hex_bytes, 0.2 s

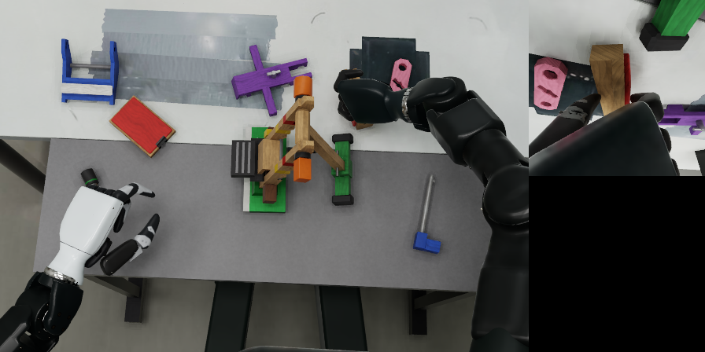R 162 1112 452, -9 87 49, -98 1 -22, 33, tips -11 68 197, -5 118 195, -15 81 136, -37 91 130, -58 103 126. L -175 1020 231, 89 33 30, -14 -43 89, 26, tips 18 59 193, 27 138 187, 33 95 136, 54 101 128, 77 112 122. Camera 1140, 0 96 26, 100 0 0

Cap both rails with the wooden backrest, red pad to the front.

7FC7F9802800800800A8D800800800800800800800800800800800800800800800800800800800800800A98800800800800800800800800800800800800800800800
